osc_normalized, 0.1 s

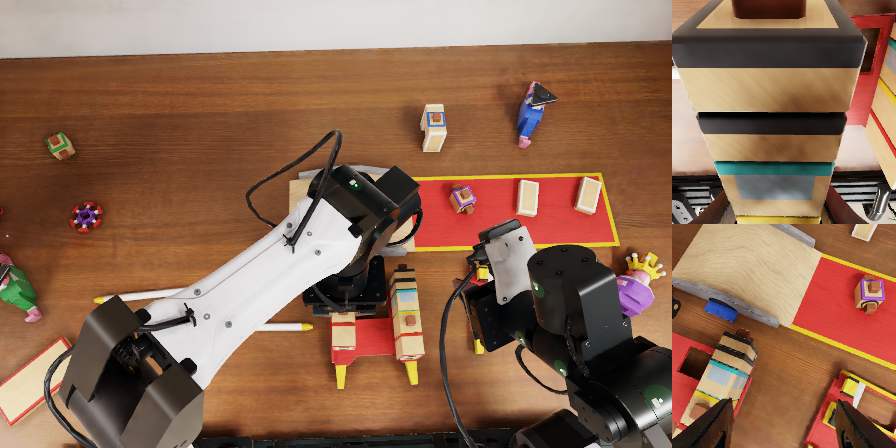R 216 -156 203, 60 25 -76, 39 -92 0, 50. L 197 14 136, -24 0 -97, -2 -100 0, 31. Camera 66 30 793, 36 -1 -93, -3 -100 0

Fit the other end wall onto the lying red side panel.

[0.000, 0.000, 0.000, 0.000, 0.000, 0.000, -0.08, -0.001, 0.000, -0.006, 0.006, 0.006, -0.001, 1.00]
